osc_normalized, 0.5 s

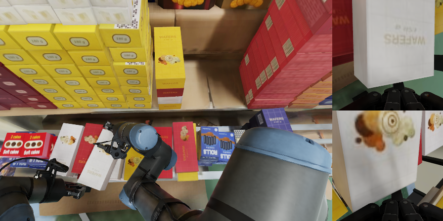R 515 220 -8, 33 54 -77, 26 73 63, 1. L 278 300 -22, 0 -52 -85, -30 -81 50, 0. Camera 274 2 751, 39 -2 -92, -3 -100 1

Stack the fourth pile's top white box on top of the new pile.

[-0.021, 0.006, 0.014, 0.000, 0.000, 0.000, 1.00, 0.023, -0.007, 0.008, 0.000, 0.000, 0.000, 1.00]
